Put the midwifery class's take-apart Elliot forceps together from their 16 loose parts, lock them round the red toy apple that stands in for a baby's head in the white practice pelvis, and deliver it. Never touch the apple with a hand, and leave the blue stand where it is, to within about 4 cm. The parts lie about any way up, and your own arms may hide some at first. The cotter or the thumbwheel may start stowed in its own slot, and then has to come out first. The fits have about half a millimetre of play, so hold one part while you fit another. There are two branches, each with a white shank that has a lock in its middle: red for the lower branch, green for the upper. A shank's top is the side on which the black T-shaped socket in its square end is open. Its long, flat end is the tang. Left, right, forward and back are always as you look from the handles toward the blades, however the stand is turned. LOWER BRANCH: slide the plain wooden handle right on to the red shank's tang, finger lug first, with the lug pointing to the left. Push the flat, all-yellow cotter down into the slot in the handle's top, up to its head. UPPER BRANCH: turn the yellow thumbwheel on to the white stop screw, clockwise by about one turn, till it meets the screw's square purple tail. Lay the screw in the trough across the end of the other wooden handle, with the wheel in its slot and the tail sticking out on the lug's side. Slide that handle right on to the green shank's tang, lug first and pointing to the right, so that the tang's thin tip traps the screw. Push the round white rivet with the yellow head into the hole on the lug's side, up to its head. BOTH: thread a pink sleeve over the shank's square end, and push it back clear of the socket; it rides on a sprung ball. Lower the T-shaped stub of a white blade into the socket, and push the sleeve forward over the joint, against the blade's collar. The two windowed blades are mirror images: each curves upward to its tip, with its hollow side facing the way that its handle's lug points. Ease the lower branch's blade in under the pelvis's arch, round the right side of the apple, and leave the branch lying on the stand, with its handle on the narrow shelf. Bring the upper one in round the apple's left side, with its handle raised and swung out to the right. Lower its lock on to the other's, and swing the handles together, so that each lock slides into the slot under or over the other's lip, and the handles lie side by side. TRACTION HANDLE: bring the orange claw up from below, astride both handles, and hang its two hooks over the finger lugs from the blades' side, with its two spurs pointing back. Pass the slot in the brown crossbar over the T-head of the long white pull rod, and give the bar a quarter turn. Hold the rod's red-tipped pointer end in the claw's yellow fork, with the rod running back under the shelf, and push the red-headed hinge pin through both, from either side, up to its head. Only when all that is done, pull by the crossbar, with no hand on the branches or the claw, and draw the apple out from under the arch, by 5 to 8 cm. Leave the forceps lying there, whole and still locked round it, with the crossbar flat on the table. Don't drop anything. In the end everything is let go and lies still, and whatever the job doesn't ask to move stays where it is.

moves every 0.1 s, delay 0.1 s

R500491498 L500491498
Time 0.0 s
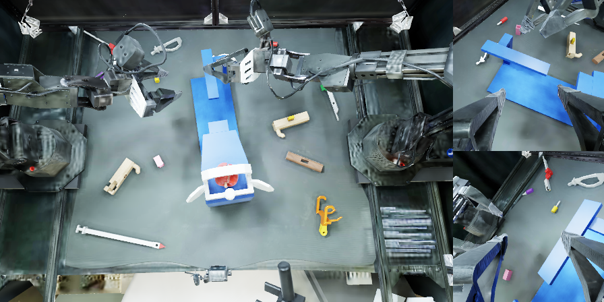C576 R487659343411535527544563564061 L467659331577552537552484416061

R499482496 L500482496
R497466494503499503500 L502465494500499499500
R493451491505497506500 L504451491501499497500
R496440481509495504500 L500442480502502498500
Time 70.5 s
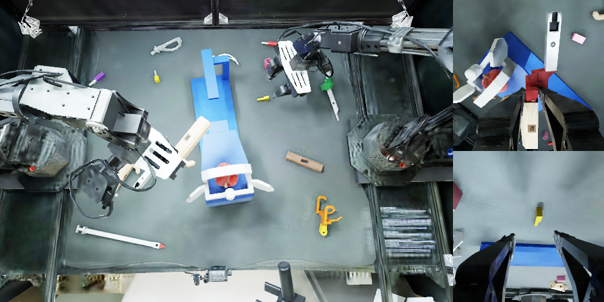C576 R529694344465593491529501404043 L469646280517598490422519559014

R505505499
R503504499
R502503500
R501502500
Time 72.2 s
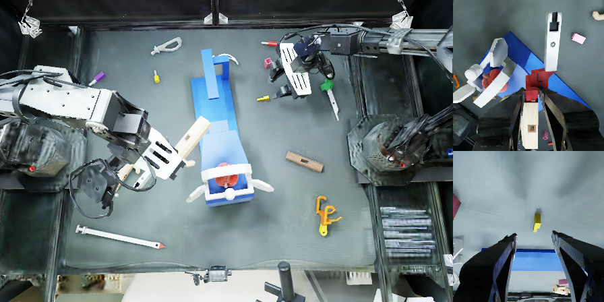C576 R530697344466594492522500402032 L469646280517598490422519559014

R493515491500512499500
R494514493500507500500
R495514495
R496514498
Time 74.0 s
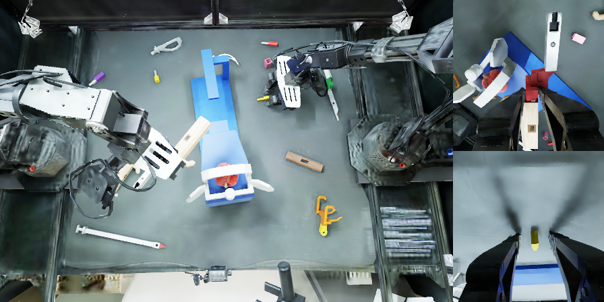C576 R527706342466594496512500401031 L469646280517598490422520559014

R500500498
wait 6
R500500499500500500469
R500500500500500500469
R499499500500500500483
R500500500500500500493
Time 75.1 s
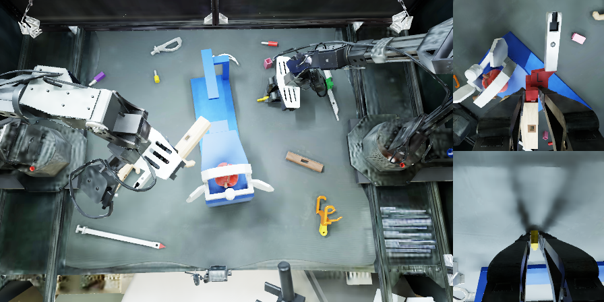C576 R527706342466594496512500401008 L469646280517598490422520559014

R500500500500500500493
R500500500500500500493
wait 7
R500490500
R500480500
R497467501500499501493
R492459503501498502493
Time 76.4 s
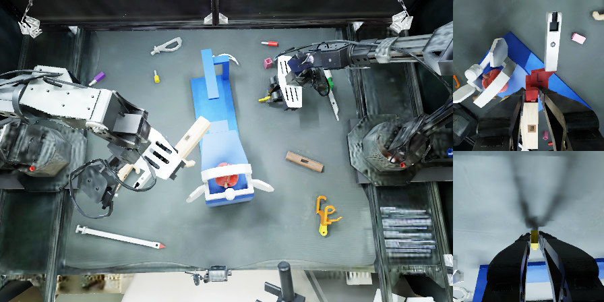C576 R528701340467594494513498401008 L469646280517598490422520559014

R484448502503490504493
R479441500504482506493
R476441496506473509493
R475445493506467510493
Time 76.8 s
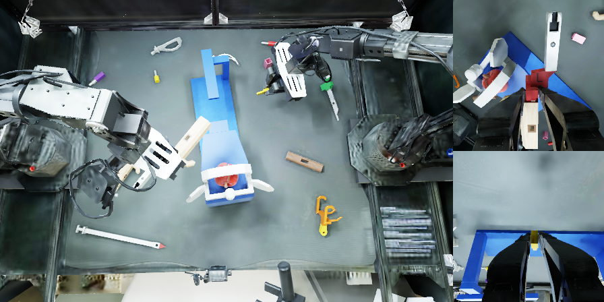C576 R524687339464593491528501404008 L469646280517598490422520559014

R475451492507465511493
R477456491507466512493
R478459491508466513493
R479461491508467515493
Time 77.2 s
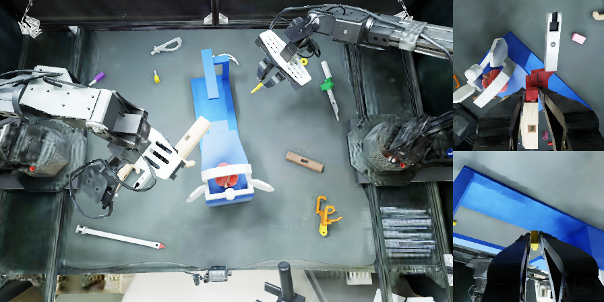C576 R517672335460589480566514426008 L469646280517598490422520559014

R480464491508467515493
R480466491508467516493
R480468492508468517493
R481469492509468517493
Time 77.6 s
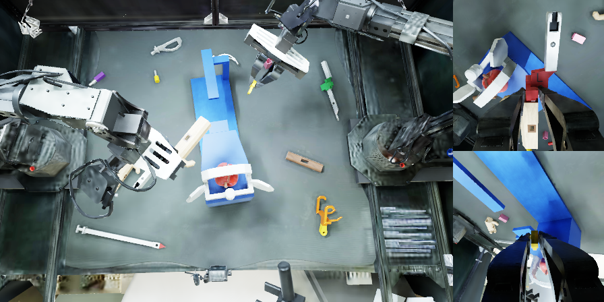C576 R511661330455583469588536468008 L469646280517598490422520559014

R482470493509469518493
R482471493509469519493
R483473493509470520493
R483472493510471522493
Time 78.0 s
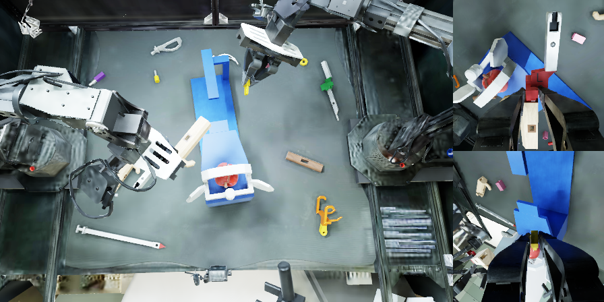C576 R507653327452577458582556509008 L469646280517598490422520559014

R483473494510471523493
R484472495510472523493
R484473495510473524493
R484473495510473525493
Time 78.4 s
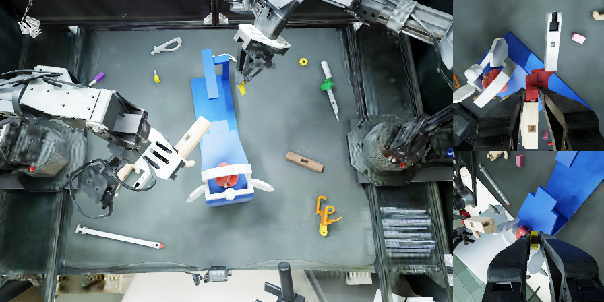C576 R503647324450571450559570540008 L469646280517598490422520559014

R484474495511474526493
R485474495511474526493
R485474494511475527493
R484475494510476528493
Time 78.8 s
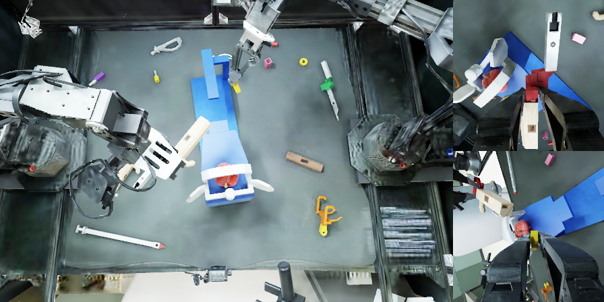C576 R499640322448562441519575563008 L469646280517598490422520559014

R483475493510477530493
R483476492510477530493
R482476490511478530493
R482477488511479531493
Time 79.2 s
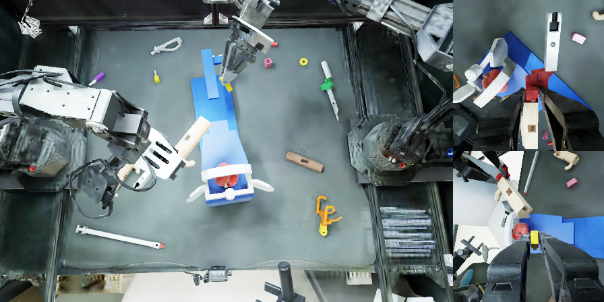C576 R494635319448553433473565571008 L469646280517598490422520559014

R479479484511480532493
R478481481510480532493
R473486471509483530493
R470491462508485527493
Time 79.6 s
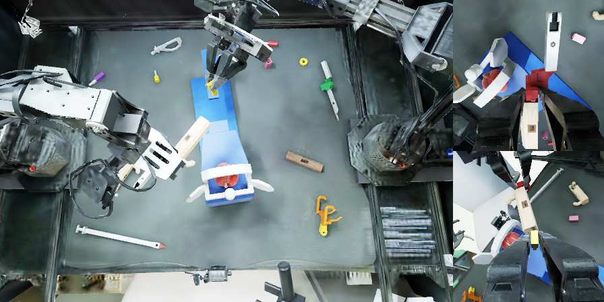C576 R487631311449542425432534565007 L469646280517598490422520559014

R472496461505491518493
R476498463502495511493
R481498473500499506493
R484498479500500503493
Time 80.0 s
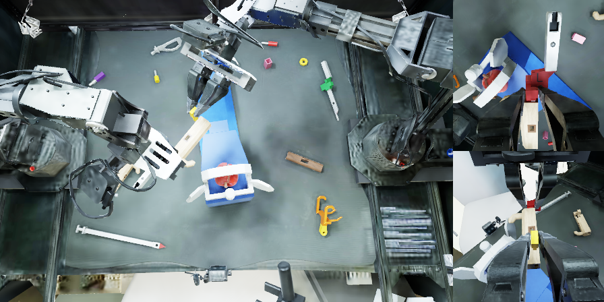C576 R480633299450538422422520559007 L469646280517598490422520559014

R490496489
R494494496
R497492500
R497491502
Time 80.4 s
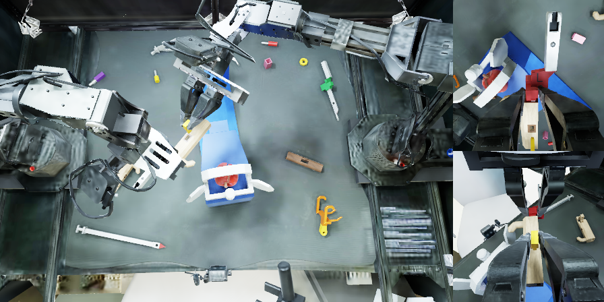C576 R477635295450538422422519559007 L469646280517598490422520559014

R497494501499501502493
R497498502498501500493
R498497501
R498495501
R498494501
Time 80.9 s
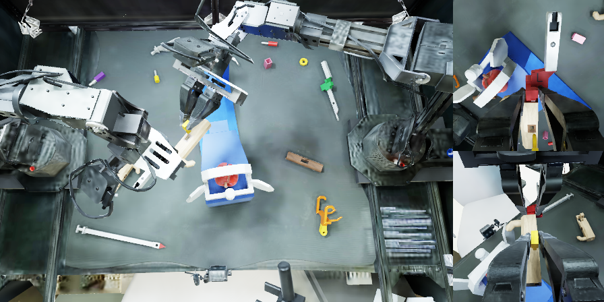C576 R477636295451538422422520559007 L469646280517598490422520559014

R498492501
R498492501
R499492501
R499492501
R499492501
R498492502
R499491501
R499492501
R498493501
